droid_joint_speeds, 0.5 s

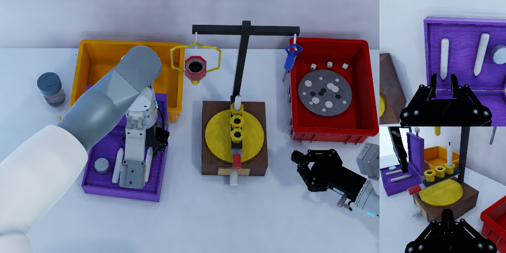R joints 19 48 -36 -91 44 -2 30, 502 -102 118, 55 81 -18, 83 -56 0, 0. L joints -96 24 112 -57 12 -63 -60, 526 191 78, -1 -1 -100, 9 100 -1, 23. Camera 97 94 1056, 44 1 -90, 3 -100 0

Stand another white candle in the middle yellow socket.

[0.00, 0.00, 0.00, 0.00, 0.00, 0.00, 0.00, 1.00, -0.02, -0.04, 0.11, 0.02, 0.03, 0.02, 0.12, 0.68]
